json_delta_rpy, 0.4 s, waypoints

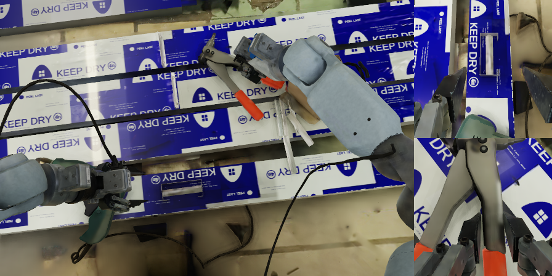R 600 -16 117, 26 42 -87, 93 -35 11, 24. L 254 164 236, 16 -61 -77, -97 -25 0, 58. Camera 136 12 1331, 21 3 -98, 12 -99 0

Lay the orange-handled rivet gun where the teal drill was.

{"right": {"position": {"x": -112.3, "y": -17.8, "z": 35.4}, "rotation": {"roll": 1.6, "pitch": 0.4, "yaw": -15.6}, "grip": 0.00}, "left": {"position": {"x": -0.1, "y": 0.0, "z": -0.1}}}
